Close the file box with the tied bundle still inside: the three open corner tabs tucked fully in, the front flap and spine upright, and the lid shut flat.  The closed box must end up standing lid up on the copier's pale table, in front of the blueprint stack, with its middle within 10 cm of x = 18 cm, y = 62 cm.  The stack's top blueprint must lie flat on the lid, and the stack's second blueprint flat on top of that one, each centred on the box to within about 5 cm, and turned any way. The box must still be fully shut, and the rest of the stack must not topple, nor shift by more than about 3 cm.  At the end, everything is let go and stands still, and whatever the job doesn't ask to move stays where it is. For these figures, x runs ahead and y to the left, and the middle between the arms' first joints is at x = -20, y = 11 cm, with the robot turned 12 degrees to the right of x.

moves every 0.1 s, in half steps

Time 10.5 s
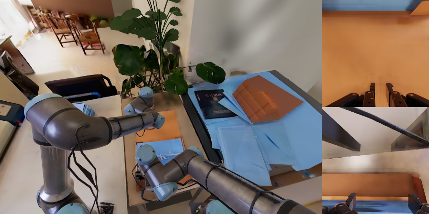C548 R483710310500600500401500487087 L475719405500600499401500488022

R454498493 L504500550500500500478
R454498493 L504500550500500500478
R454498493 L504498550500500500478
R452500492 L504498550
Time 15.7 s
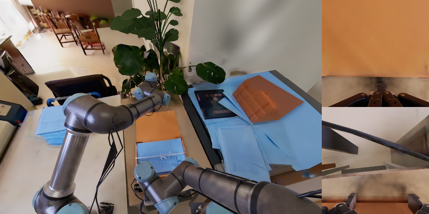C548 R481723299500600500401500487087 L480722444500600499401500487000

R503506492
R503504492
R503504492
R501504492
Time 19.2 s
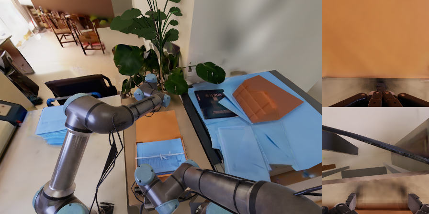C548 R481725297500600500401500487087 L480724444500600500401500487000

L500492500
L500492502
L502494502
L502494502
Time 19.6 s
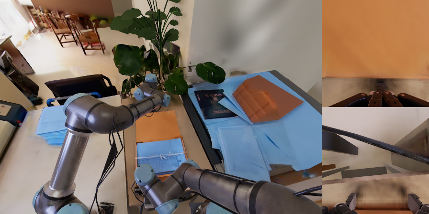C548 R481725297500600500401500487087 L480724444500600499401500487000

L502494502
L502494502
R502504500 L502496502
R502508502 L500496502
R502510502
R502512500
R502512502
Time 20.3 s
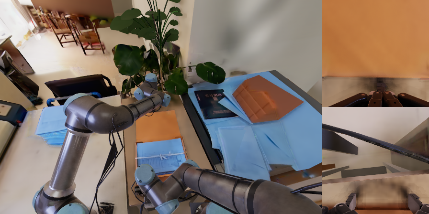C548 R481726297500600500401500487087 L480723444500600499401500487000

R502510504
R502506506
R499504508
R499504512
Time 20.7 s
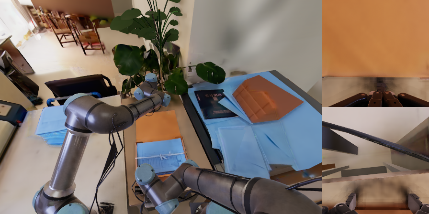C548 R481726298500600500401500487087 L480723444500600499401500487000

R499502516
R499496516
R499488512
R499468520
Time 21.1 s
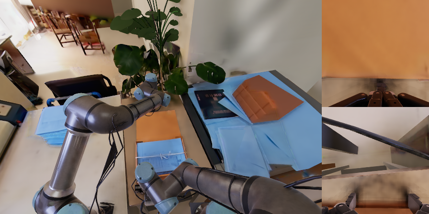C548 R481726299500600500401500487087 L480723444500600499401500487000

R496450526
R495450534
R495456540
R495466542
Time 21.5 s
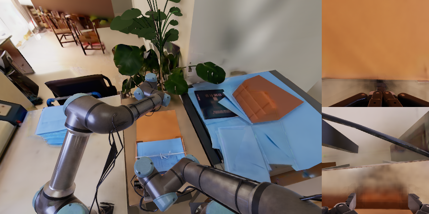C548 R481720303500600500401500487087 L480723444500600499401500487000

R495474540
R495482542
R495488544
R495494546
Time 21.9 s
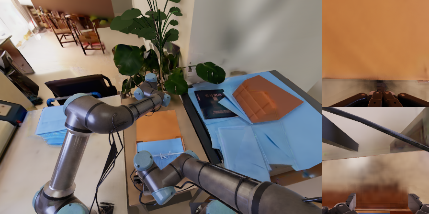C548 R480718308500600500401500487087 L480723444500600499401500487000

R497496546
R497498540
R498496530
R499494520
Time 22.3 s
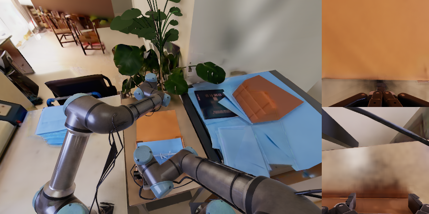C548 R479717313500600500401500487087 L480723444500600499401500487000

R503452492
R507410466
R505412464
R504430468
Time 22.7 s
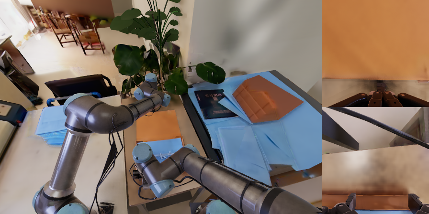C548 R480710311500600500401500487087 L480723444500600499401500487000

R503458480
R503480488
R500490494
R500496498
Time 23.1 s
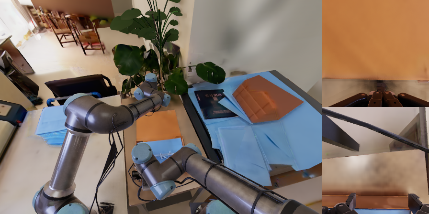C548 R480706309500600500401500487087 L480723444500600499401500487000

hold
hold
R500504502
R500504502
R500504502
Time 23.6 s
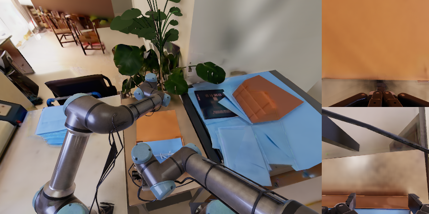C548 R480705309500600500401500487087 L480723444500600499401500487000

hold
hold
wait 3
R504500504500496500500
R505500508500494500500
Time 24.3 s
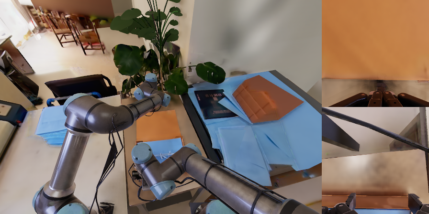C548 R480706309500600500401500487087 L480723444500600499401500487000

R509500517500490500500
R514500523500484500500
R518500531500480500500
R523500538500476500500
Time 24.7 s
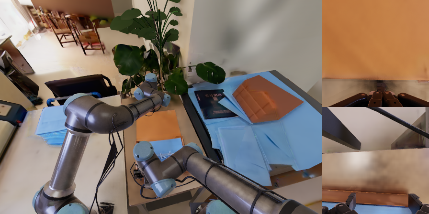C548 R482706312500600500402500481087 L480723444500600499401500487000

R529502544500472500500
R534502551500468500500
R540502555500464500500
R544502559500460500500
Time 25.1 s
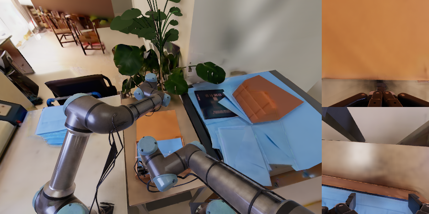C548 R486706318500600500405500469087 L480723444500600499401500487000

R549502564500458500500
R555502566500454500500
R561502569500452500500
R565502569500450502500
